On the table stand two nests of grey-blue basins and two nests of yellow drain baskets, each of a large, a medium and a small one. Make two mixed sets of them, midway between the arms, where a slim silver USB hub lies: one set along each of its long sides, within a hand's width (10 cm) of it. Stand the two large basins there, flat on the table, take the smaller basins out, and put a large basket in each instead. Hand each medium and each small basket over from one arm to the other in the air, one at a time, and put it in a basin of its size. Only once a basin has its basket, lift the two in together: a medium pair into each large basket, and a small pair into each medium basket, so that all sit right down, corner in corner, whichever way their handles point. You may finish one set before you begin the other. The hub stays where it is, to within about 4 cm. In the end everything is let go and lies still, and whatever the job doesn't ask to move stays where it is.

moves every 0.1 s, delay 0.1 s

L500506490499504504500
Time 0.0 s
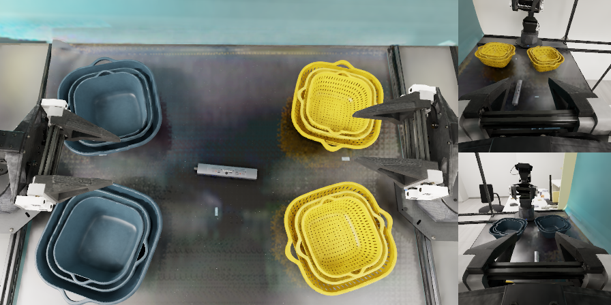C572 R544601289400504509509502600061 L460610282598517497498492400062

L500513480499507509500
L499518469498511513500
L498519463498513514500
L499510472499510510500
L497509472500510510500
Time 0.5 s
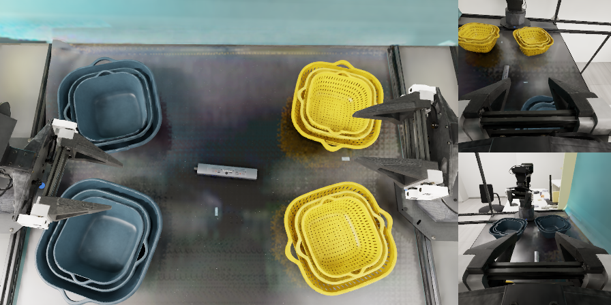C572 R544601289400504509509502600061 L459620271592535484487489401062

L495511469500511512500
L496508473500510509500
L493510472502510510500
L490511471503511511500
L492508476503510508500
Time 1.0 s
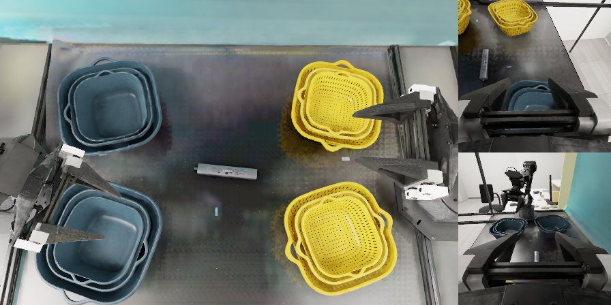C572 R544601289400504509509502600061 L456626262583550474477487404062

L489508476504511509500
L486511474505512511500
L489506477504510508500
L486507478506510508500
L483509477508511510500
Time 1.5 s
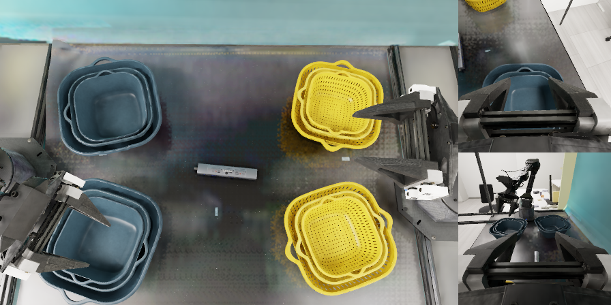C572 R544601289400504509509502600061 L450634252568565466465489407062

L477512475510515511500
L475513476511515512500
L475512481513514511500
L474511483514514510500
L474509486515514508500
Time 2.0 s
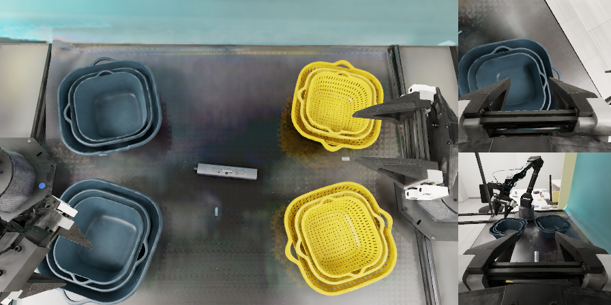C572 R544601289400504509509502600061 L439642244547582468449496414062

L475508488515514508500
L477506492516513506500
L478504495517513505500
L479503497517513503500
L482501497516512502500
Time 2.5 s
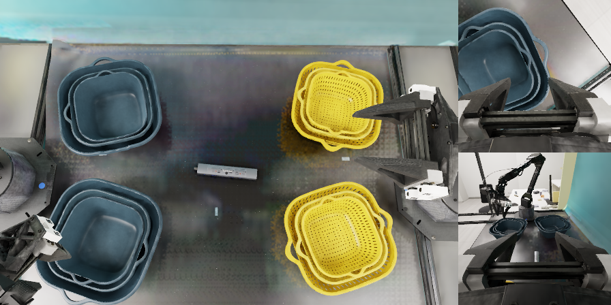C572 R544601289400504509509502600061 L427648241530594483432509427062

L489498497511508500500
L491496498511507499500
L492496499511507498500
L492496499511508498500
L493496499511508497500
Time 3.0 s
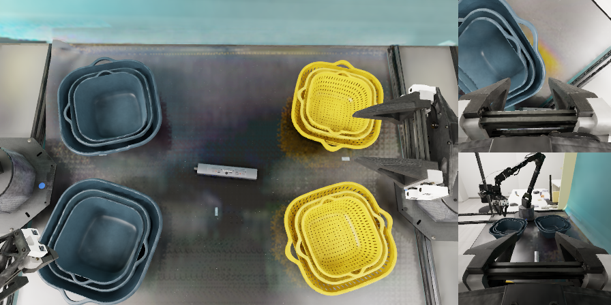C572 R544601289400504509509502600061 L421650242527596500423521439062

L494495500511508497500
L494495500511508496500
L496494499511507495500
L497493499510507495500
L499494498506505496500
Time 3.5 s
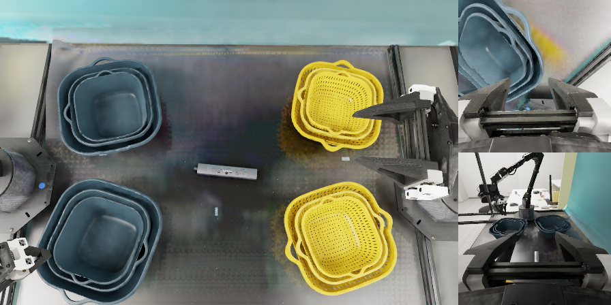C572 R544601289400504509509502600061 L418650243531594514418534454062

L501494497502502497500
L501495496
L501495496
L501495495
L501495496
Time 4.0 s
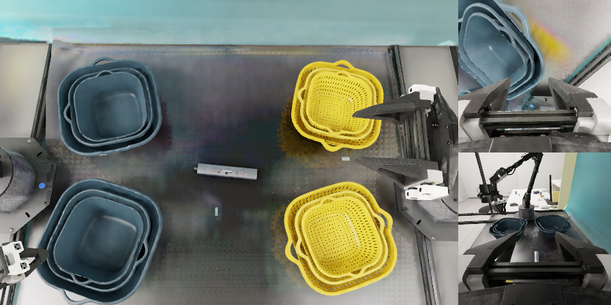C572 R544601289400504509509502600061 L418650244533593518418538458062

L501497497
L500498498
hold
hold
hold
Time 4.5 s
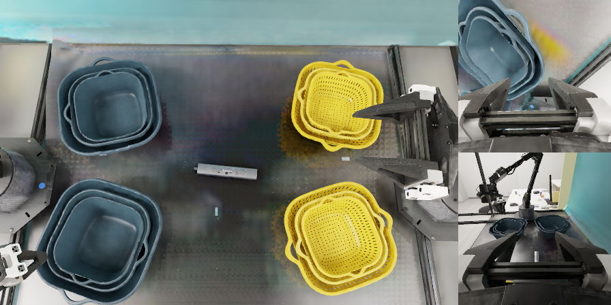C572 R544601289400504509509502600061 L418649243534592517418538458062

hold
L502504503
L505508506
L508518508
L509526511
L506522510
L506521510
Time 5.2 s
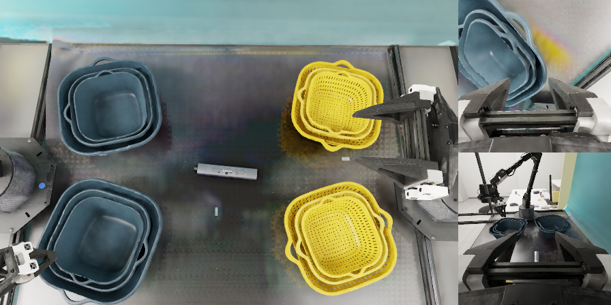C572 R544601289400504509509502600061 L420653243535592515418538457062

L505520509
L505520509
L504517509
L503515509
L502514509
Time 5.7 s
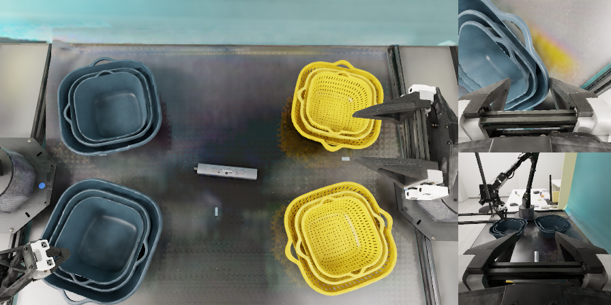C572 R544601289400504509509502600061 L423659244535592515418538458062

L501513509
L502513509
L502513509
L501510509
L499507508
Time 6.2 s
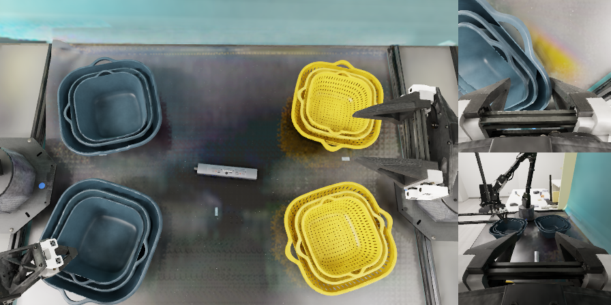C572 R544601289400504509509502600061 L424663245536592515418538458062

L498506508
L498505508
L498505508
L498505508
L499504506
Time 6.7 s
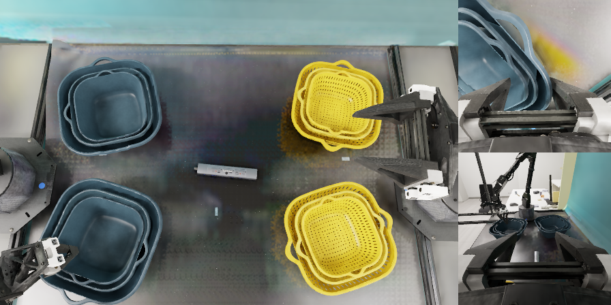C572 R544601289400504509509502600061 L424664246535592516418538458062

L499502503
hold
hold
L496500499500501500460
L492500497500501500460
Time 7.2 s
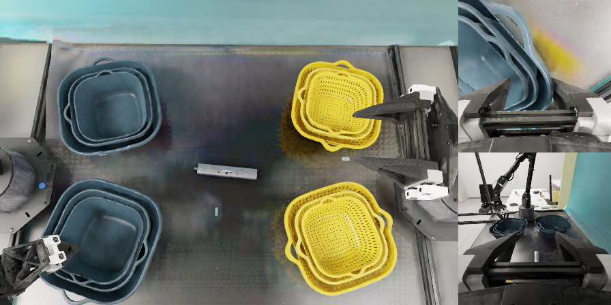C572 R544601289400504509509502600061 L424665247535592517418538457055

L489500495500501500460
L488500493500501500472
L490500494501501500486
L491499494500501500491
L494498495500501500491
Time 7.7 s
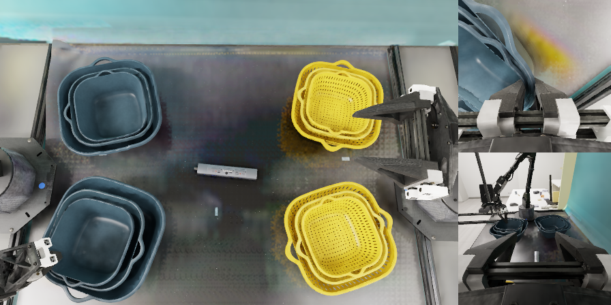C572 R544601289400504509509502600061 L420665245535592517418539458010

L496498495499501501491
L498498495
L499498495
L499492495
L499486495
L500479495
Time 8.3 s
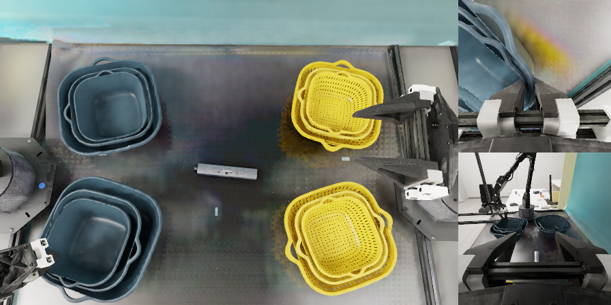C572 R544601289400504509509502600061 L419665246533593518418538458010

L502475494
L502481494
L502489494
L502494495
L502495494
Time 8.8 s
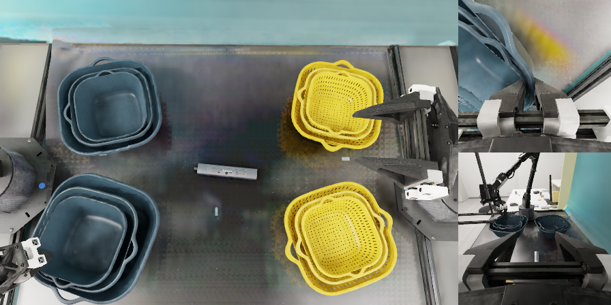C572 R544601289400504509509502600061 L418659246533593518418538458010

L502495494
L502495494
L502496496
L501498498
L501498498
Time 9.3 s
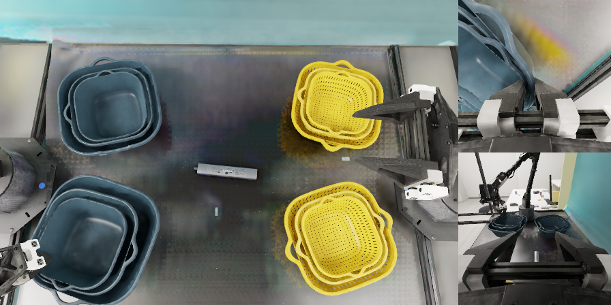C572 R544601289400504509509502600061 L419658245534593517418538457010

hold
hold
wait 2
L504497498500499499491
L508494496
L521495492500497500491
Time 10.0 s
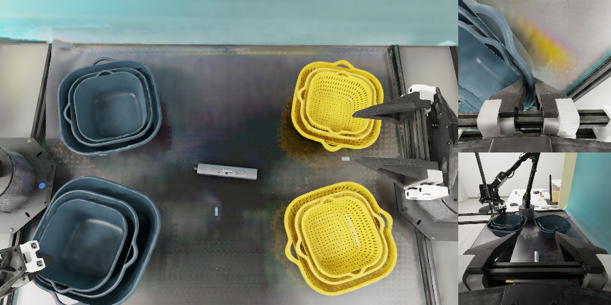C572 R544601289400504509509502600061 L420657244535592516418538458010

L532497490501494500491
L536498491501493500491
L538499491500494500491
L540501491500494500491
L542502492500494500491
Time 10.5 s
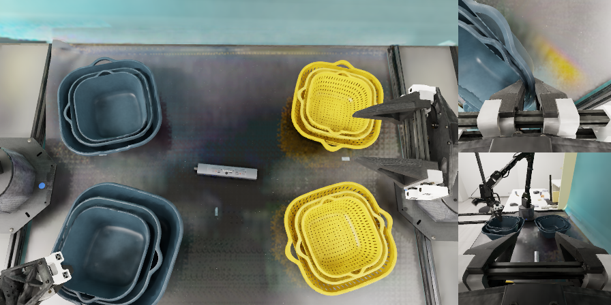C572 R544601289400504509509502600061 L433655239533592519420539453010

L529501496499496500491
L529501498499496500491
L535502498500495500491
L542502499499494500491
L531501501499495500491
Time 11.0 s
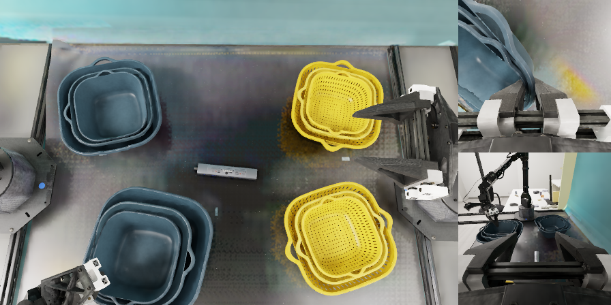C572 R544601289400504509509502600061 L448656237532592521423538449010

L531502502499496500491
L535502502499496500491
L542503504499494500491
L531501504499495499491
L529502505499495500491
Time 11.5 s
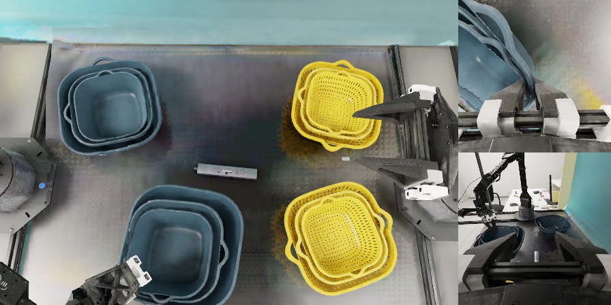C572 R544601289400504509509502600061 L463657238531592523427538444010

L529503505499496500491
L530503507499496500491
L526502508499496499491
L519505505499497499491
L514507504
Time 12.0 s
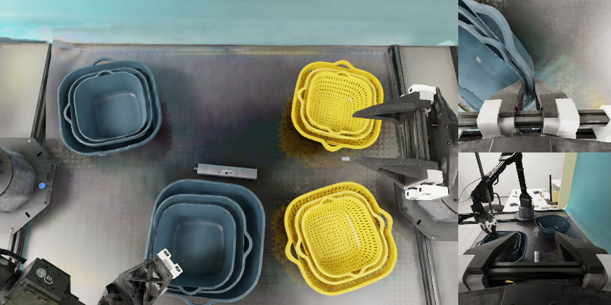C572 R544601289400504509509502600061 L474659240529592525429538441010

L511507503
L509506503498498499491
L507502502
L505503502
L503504501
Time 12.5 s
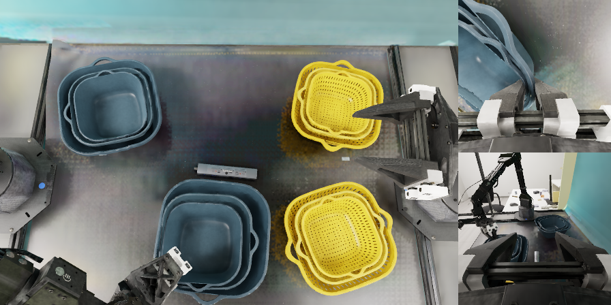C572 R544601289400504509509502600061 L477662241529592525429538440010

L503505502
L502506502
L501504503
L500502504
L500501504
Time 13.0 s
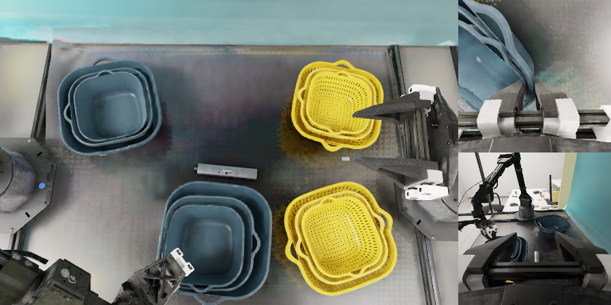C572 R544601289400504509509502600061 L477664240530592524429538440010

L500501504
L500501504
L499501503
L499500502
hold
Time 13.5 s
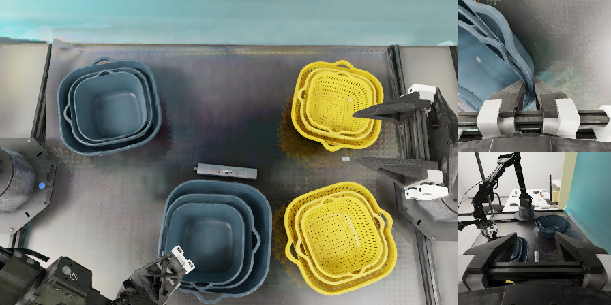C572 R544601289400504509509502600061 L478665241530592524430538440010

hold
L499499500500500500514
L499499500500500500509
L500499500500500500506
hold
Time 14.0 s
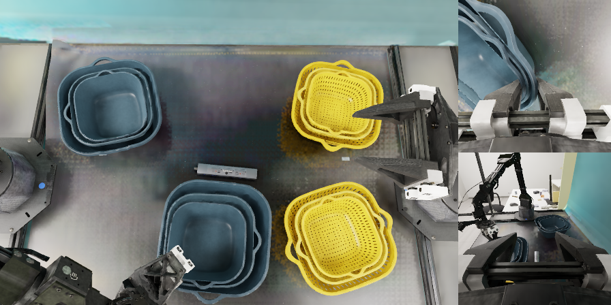C572 R544601289400504509509502600061 L478665241530592524430538440019

hold
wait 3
L498493497
L496486496
L492474492
L489465487
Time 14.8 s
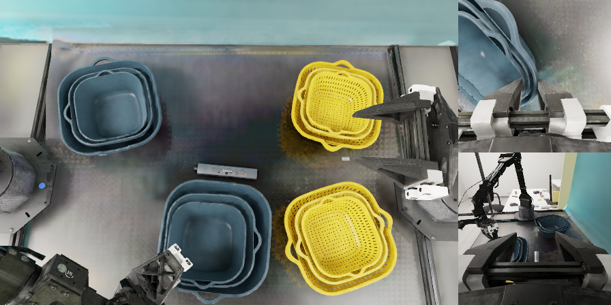C572 R544601289400504509509502600061 L476662241529592525431538439019

L489466492499497499500
L489472500499494499500
L488481516499488500500
L485487526500484500500
L488494526500486500500
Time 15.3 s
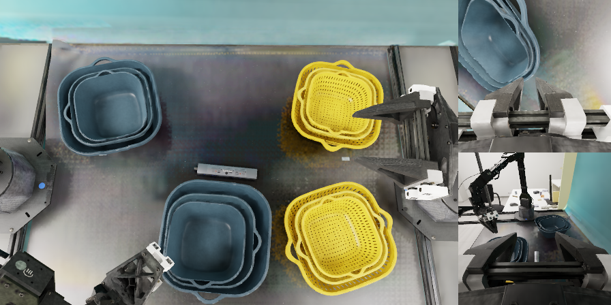C572 R544601289400504509509502600061 L471650243527593526437538432019

L487497530501485501500
L485498533500484501500
L487500529500486501500
L487500530500486501500
L485500533501484501500
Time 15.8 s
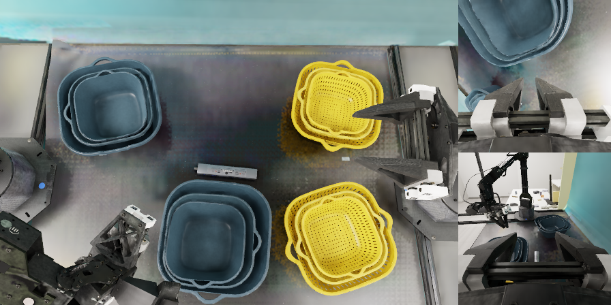C572 R544601289400504509509502600061 L465648256520593531455537419019

L487500529501486501500
L487501530501485501500
L485501533500484502500
L487501529500486502500
L486501530500485502500
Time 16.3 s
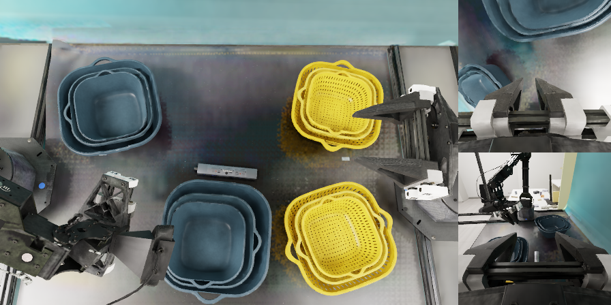C572 R544601289400504509509502600061 L459646269512593534475536410019

L485501533501484501500
L487502528501487502500
L486503530501485502500
L484503533500483502500
L487503529500486502500
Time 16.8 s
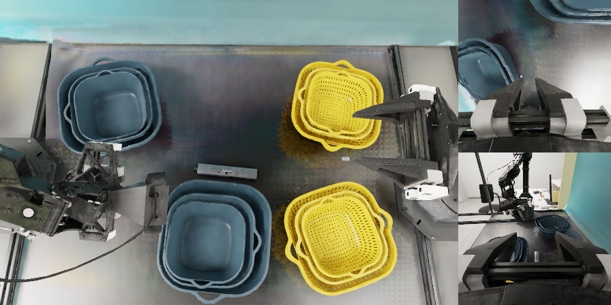C572 R544601289400504509509502600061 L454646282504593536495536407019

L487504528500486502500
L487505526501487502500
L488505526500487502500
L491504519500491502500
L493506515500493502500
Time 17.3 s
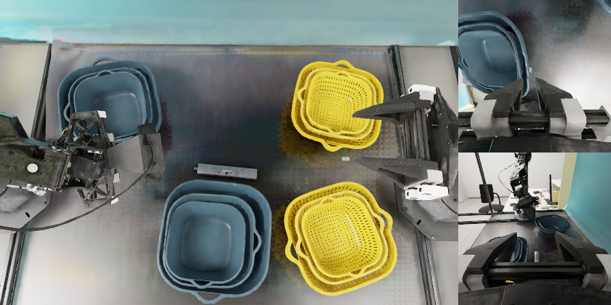C572 R544601289400504509509502600061 L449646295497594535515535408019

L494507512501494502500
L494508512501494502500
L495507511501495502500
L496506509500496502500
L497508507500497502500
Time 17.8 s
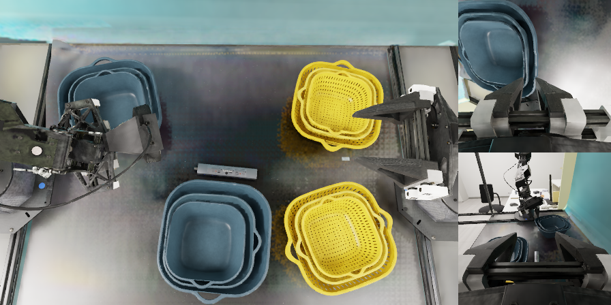C572 R544601289400504509509502600061 L446647299494594535523535409019

L498510505
L498512504
L498512503
L499509503
L499507502
